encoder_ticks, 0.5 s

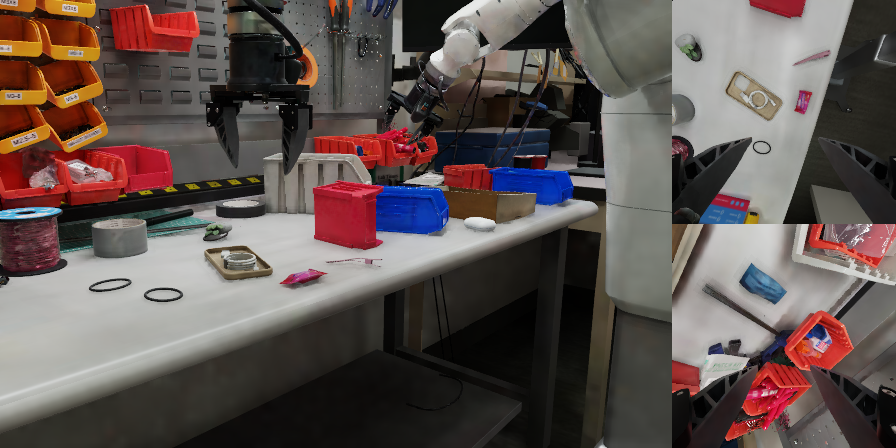R joints 50 -67 -89 -74 30 -12 20, 663 -396 167, 65 -13 -75, 66 59 47, 63. L joints -65 -50 71 -89 -50 20 -76, 420 320 166, 0 0 -100, -99 -13 0, 82. Camera -127 840 239, 61 -76 -20, -78 -63 0
2617,1285,1032,1207,2385,1909,2271,63,1308,1482,2859,1040,1481,2278,1181,82

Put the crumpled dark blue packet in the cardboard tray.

2524,1306,1033,1357,2058,1738,1956,64,1308,1482,2859,1040,1481,2278,1181,82
